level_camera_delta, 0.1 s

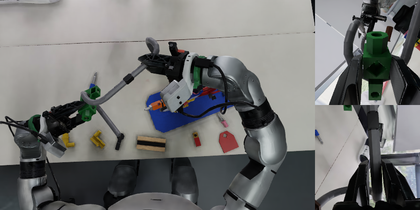R -33 533 171, -90 36 26, -27 -91 31, 12. L -167 585 79, 90 -29 33, 42 79 -45, 26. Camera 862, -1 99 15, 100 1 0

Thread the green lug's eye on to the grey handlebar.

R516488486502500500488 L517492488510505502474
